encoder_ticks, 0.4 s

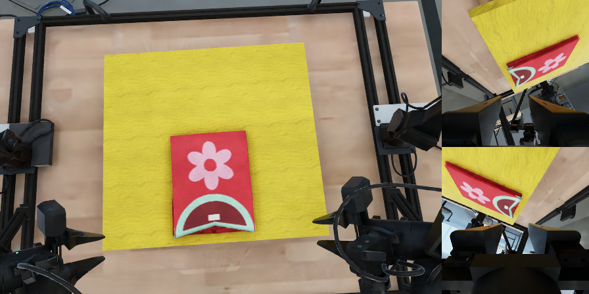R joints 61 82 68 -53 45 31, -209 -200 211, 10 75 -65, -92 -18 -35, 37. L joints -60 87 72 -56 -47 -36, -215 194 210, 17 -74 -65, 92 -11 37, 37. Camera -178 -27 812, 22 -1 -98, -6 -100 -1
2742,2981,2827,1444,2557,2396,37,1363,3038,2863,1413,1517,1637,37

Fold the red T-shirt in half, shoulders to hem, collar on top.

done
